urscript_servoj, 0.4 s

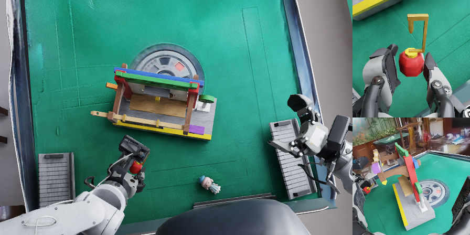R joints 48 22 -78 -117 -38 -31 -33, 338 -216 291, 62 77 17, 78 -59 -21, 120. L joints 22 -26 15 -137 29 41 -36, 277 135 120, 43 -29 -85, -61 -79 -4, 31. Camera 216 33 1147, 17 -2 -98, -13 -99 0
servoj([0.8434, 0.3859, -1.3680, -2.0465, -0.6553, -0.5404, -0.5843]) # right
rq_move(1) # right
servoj([0.3919, -0.4528, 0.2540, -2.3982, 0.5030, 0.7209, -0.6258]) # left
rq_move(188) # left

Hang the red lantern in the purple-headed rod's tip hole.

rq_move(0) # right
servoj([0.4827, -0.0733, 0.2066, -2.2452, 0.6912, 0.1427, 0.0330]) # left
rq_move(255) # left
